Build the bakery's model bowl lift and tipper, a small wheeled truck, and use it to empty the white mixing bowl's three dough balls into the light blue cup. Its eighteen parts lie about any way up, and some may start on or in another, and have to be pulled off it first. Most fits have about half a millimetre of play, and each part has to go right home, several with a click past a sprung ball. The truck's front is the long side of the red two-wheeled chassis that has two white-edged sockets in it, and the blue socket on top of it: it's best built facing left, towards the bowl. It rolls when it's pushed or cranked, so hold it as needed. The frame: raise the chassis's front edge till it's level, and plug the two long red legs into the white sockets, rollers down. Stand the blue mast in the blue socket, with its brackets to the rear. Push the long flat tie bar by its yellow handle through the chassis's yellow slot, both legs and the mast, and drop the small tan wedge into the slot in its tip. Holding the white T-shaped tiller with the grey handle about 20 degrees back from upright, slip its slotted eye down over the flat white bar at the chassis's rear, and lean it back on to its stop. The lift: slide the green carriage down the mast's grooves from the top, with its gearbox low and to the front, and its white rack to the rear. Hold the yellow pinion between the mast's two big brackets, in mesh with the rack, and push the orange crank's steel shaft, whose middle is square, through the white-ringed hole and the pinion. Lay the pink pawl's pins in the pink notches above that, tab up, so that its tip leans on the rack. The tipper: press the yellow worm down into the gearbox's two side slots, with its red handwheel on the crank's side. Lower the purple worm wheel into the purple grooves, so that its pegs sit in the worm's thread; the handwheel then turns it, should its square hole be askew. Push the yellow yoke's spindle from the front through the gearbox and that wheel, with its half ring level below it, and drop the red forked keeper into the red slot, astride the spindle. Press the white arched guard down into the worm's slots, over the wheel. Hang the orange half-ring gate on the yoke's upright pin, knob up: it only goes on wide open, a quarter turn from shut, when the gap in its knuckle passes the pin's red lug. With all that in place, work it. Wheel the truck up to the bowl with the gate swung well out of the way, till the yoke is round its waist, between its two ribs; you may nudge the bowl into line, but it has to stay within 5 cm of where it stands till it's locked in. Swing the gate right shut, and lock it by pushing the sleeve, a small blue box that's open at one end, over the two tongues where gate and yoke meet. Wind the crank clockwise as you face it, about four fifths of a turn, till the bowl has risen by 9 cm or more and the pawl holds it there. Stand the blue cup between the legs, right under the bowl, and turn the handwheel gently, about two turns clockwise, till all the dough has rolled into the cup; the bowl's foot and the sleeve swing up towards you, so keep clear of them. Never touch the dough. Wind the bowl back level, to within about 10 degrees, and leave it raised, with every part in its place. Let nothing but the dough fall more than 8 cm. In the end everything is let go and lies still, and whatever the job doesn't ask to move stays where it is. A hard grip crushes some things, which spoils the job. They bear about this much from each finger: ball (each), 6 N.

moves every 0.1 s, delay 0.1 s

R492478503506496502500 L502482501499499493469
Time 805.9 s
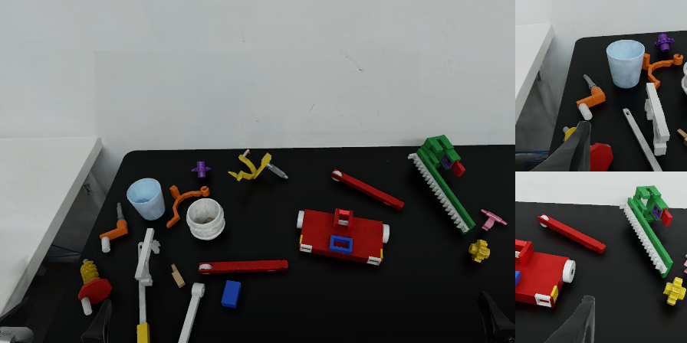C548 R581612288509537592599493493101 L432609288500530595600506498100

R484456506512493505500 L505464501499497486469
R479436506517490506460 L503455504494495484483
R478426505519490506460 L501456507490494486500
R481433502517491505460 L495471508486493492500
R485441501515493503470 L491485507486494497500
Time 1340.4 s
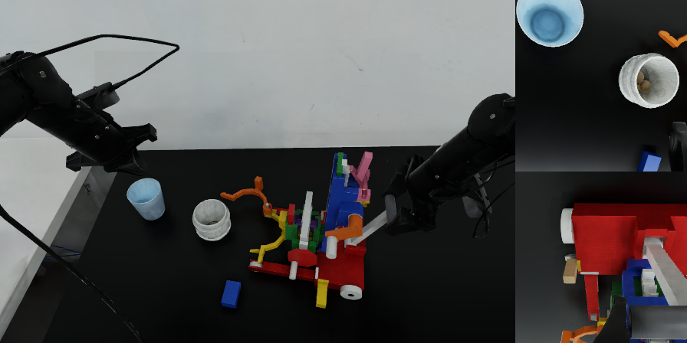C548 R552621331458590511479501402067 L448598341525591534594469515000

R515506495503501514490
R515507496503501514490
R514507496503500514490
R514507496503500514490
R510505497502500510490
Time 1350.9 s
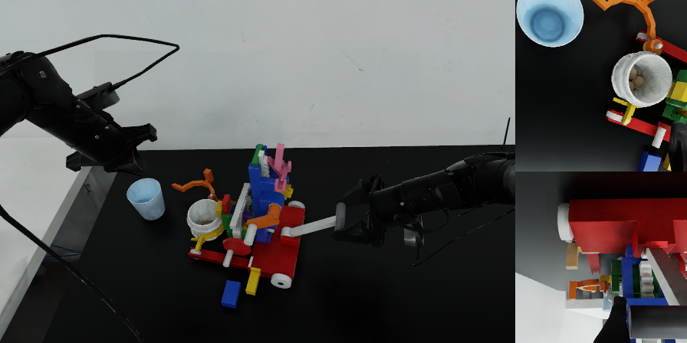C548 R531628334424562520474500403067 L448598341525591534594469515000

R509500499
R508500499
R506500500
R503500500
hold
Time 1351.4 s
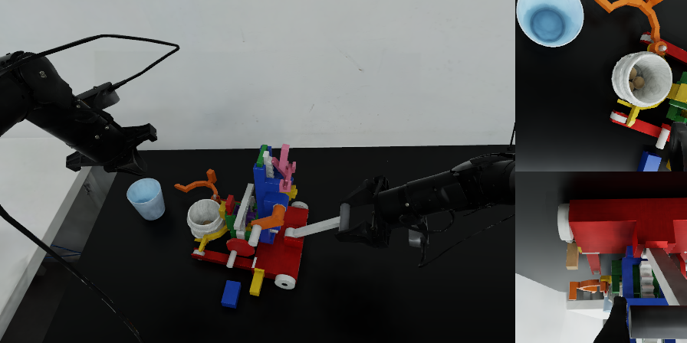C548 R533628333425562520474500403067 L448598341525591534594469515000

hold
hold
L504504514501505503500
L509508528503510506500
L510509529503511507500
L513511531504514508500
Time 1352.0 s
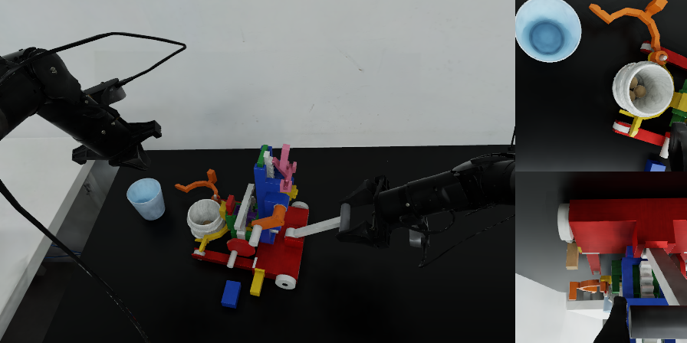C548 R533628333425562520474500404067 L449599346524591534595472510000

L515511534505515509500
L513509529504513508500
L515511529504514508500
L517513531505515509500
L514511525504512508500
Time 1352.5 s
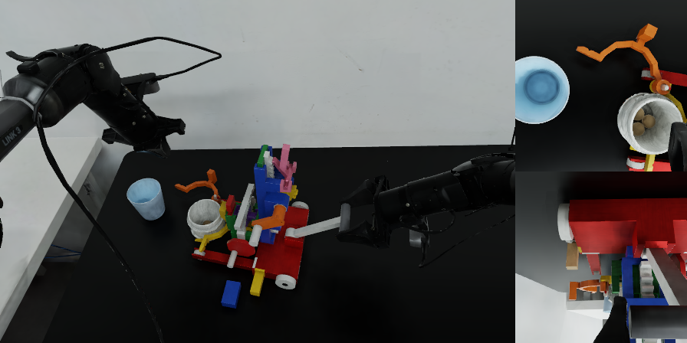C548 R533628333425563520474500404067 L455604358520592535598482491000

L517513525504513508500
L519515528504514509500
L517513525504513508500
L518518523504513508500
L520521523504514508500
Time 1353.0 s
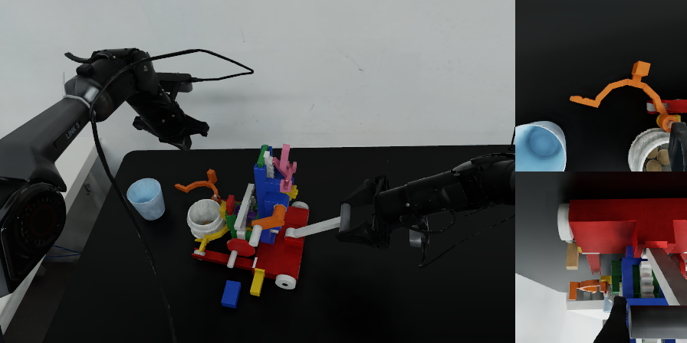C548 R533628333425563520474500404067 L462611368517592536596493473000

L519519522504513508500
L520523522504512507500
L520527521504512507500
L521528521505512507500
L520532519504511507500
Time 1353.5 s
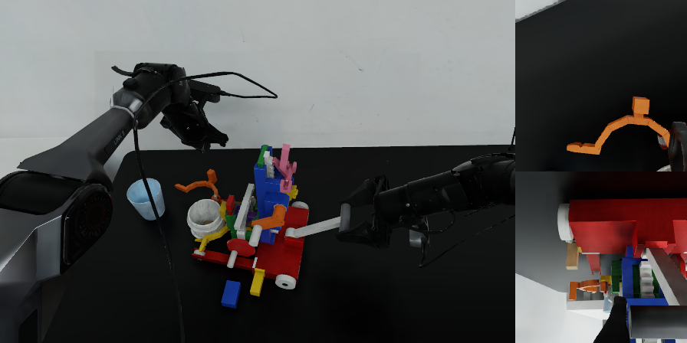C548 R533628333425563520474500404067 L469621376514592537590503457000

L518533516504510506500
L515530514504508505500
L511523511503506504500
L507518508503504502500
L504515505502503501500
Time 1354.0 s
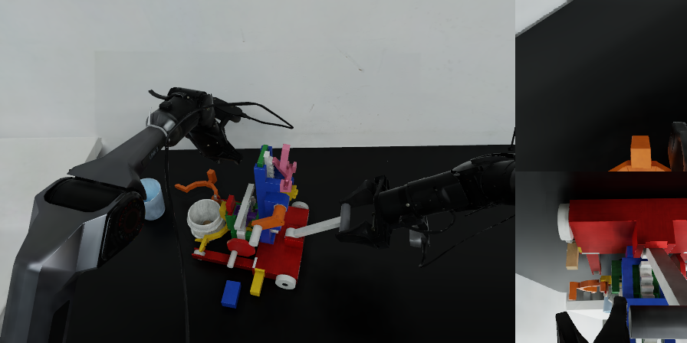C548 R533628333425563520474500404067 L474635380512592538585510448000

L503514504
L502512501
L501512499
L501512499
L502512500
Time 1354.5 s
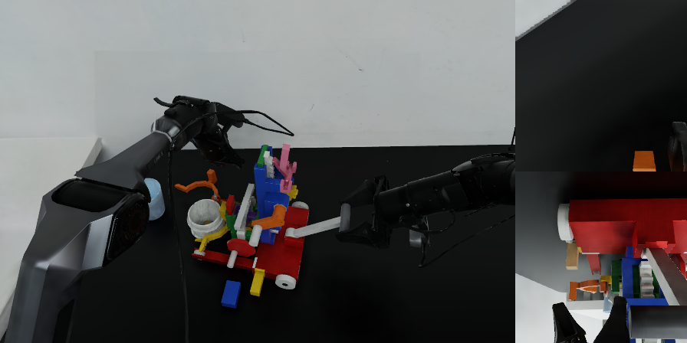C548 R533628333425563520474500403067 L475639381512591539584512447000

L501513499
L501513499
L502512499
L501508499
L501506499
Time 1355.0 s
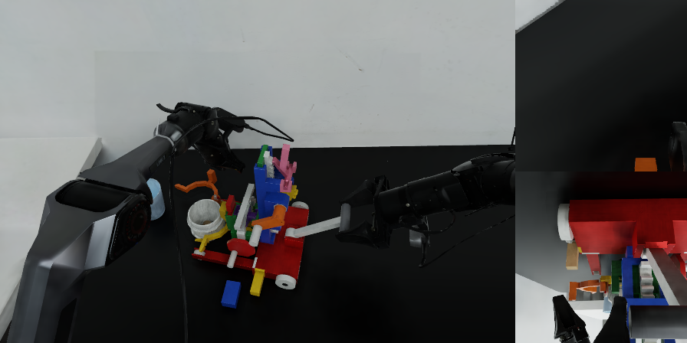C548 R533628333425563520474500403067 L475642381512591539584512447000

L501504499
L501503499
L501503499
L501503499
L501503499
L501503499
L501502499
hold
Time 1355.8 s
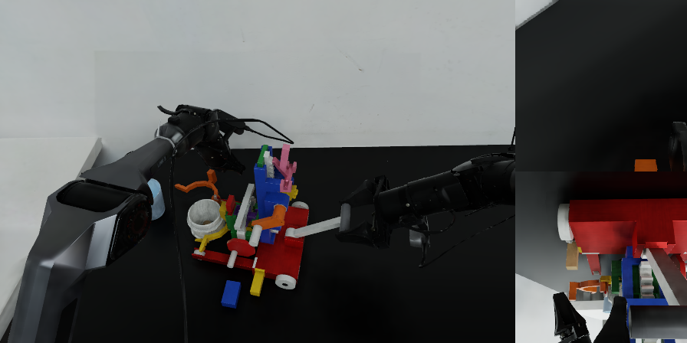C548 R533628333425563520474500403067 L475644381512591539584512446000

hold
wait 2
L494501498
L489503496
L483501498
L480495502
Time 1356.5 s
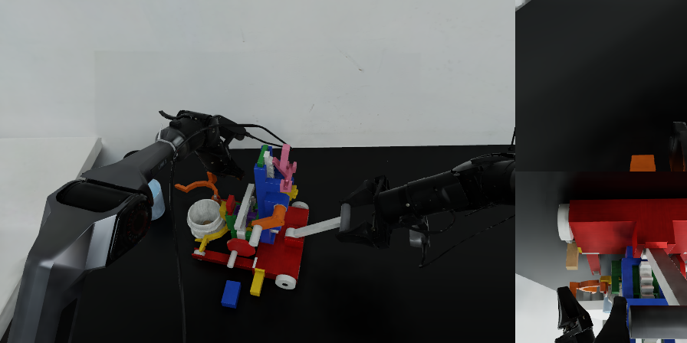C548 R533628333425563520474500403067 L474647379512592537583512445000

L475490503
L473490501
L473491497
L474492494
L476492492
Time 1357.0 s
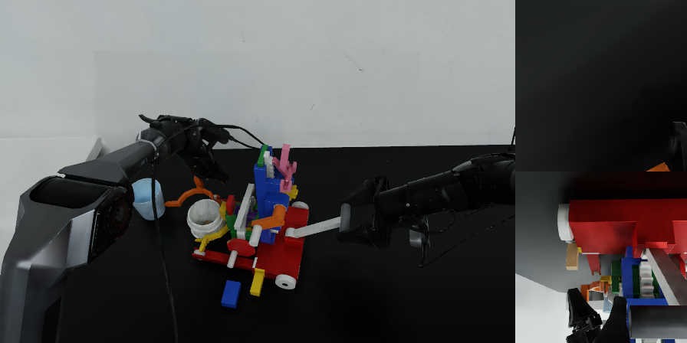C548 R533628333425563520474500403067 L465647378511592537582512445000

L476493490
L478494489
L481493488
L483493486501499499500
L485493484
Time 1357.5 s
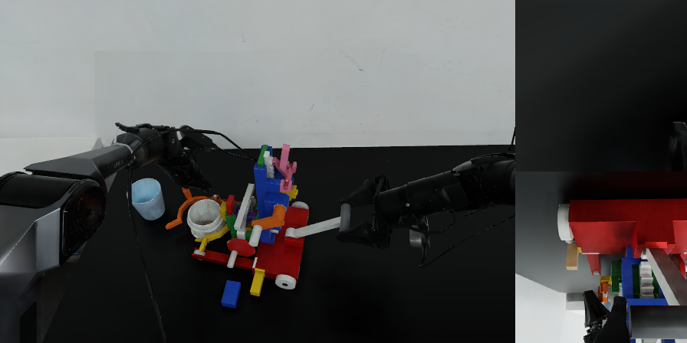C548 R533628333425563520474500403067 L456648372512592537582512444000

L487493483
L488494483
L491494480
L493494480
L495494484
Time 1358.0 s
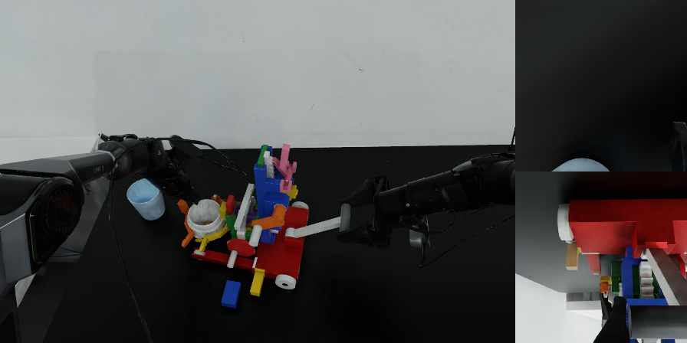C548 R533628333425563520474500403067 L452648364512592537582512444000

L497494489
L499494491
L500494492
L500494492
L501494492
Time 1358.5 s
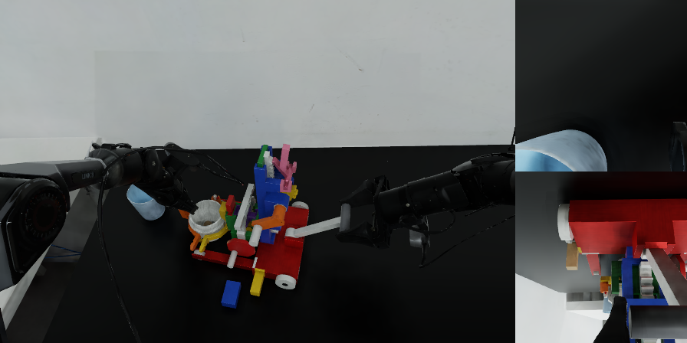C548 R533628333425563520474500403067 L451648358512592538582513444000

L501494492
L501494494
L503496496
L504497497499499499500
L504497496
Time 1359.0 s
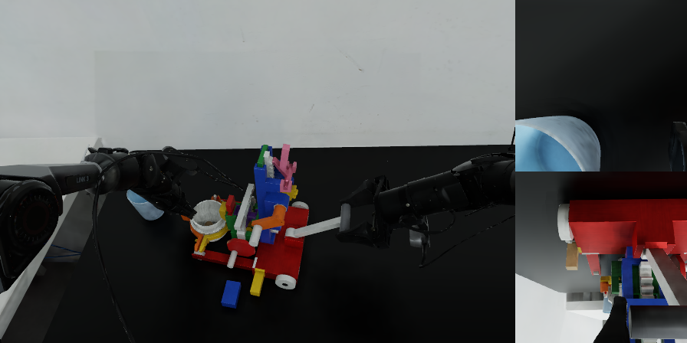C548 R533628333425563520474500403067 L451647356511592538582513444000

L505498495498499499500
L504498495
L503498495
L503498495
L503498495
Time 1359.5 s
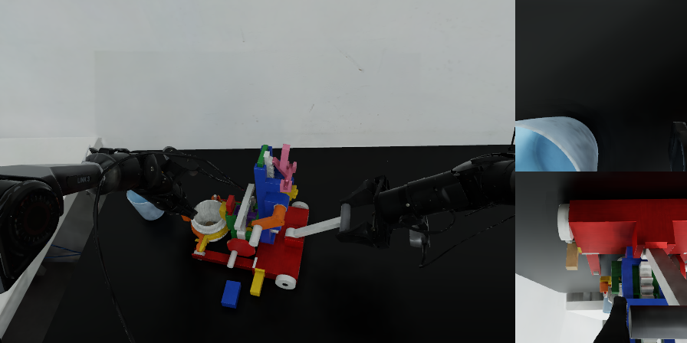C548 R533628333425563520474500403067 L451647356511592538582513445000

L503498495
L503498496
L503498496
L502499496
L502500497
L501500498
hold
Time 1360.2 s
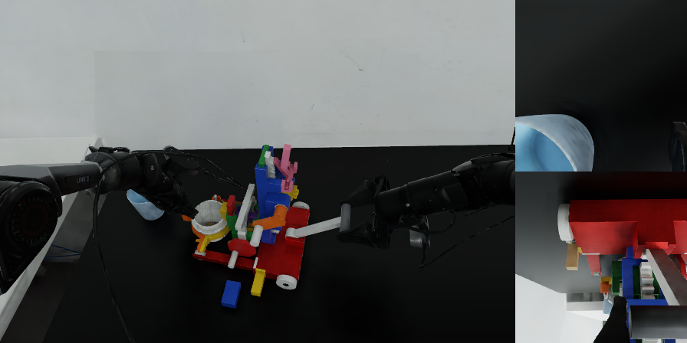C548 R533628333425563520474500403067 L452647355512592537583512445000

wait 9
L499499504
L497498507
L497489507
L497481507
L496475506
L496469507
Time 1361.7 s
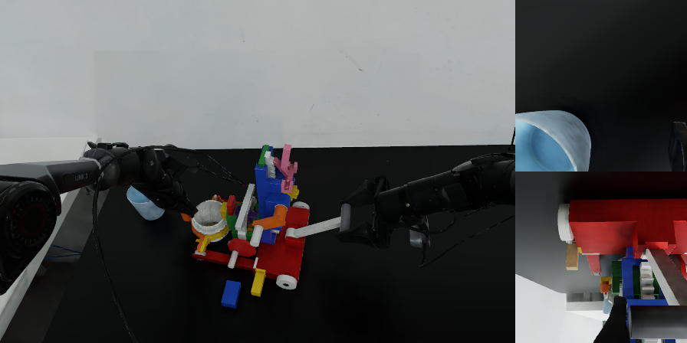C548 R533628333425563520474500403067 L452645354512593534582510444000

L487461503506493496500
L478455499508487491500
L473457495510482488540
L471462492510480487540
L475470492510479488537
